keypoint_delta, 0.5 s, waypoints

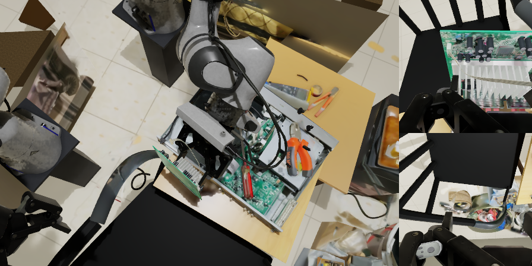R -255 571 -43, 37 88 -31, 61 2 79, 89. L -24 784 125, -44 61 -65, -72 19 67, 77. Camera 959, 0 96 28, 100 0 0

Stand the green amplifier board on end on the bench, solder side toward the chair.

R500500500503500503497500497 L498543477531486463486518531
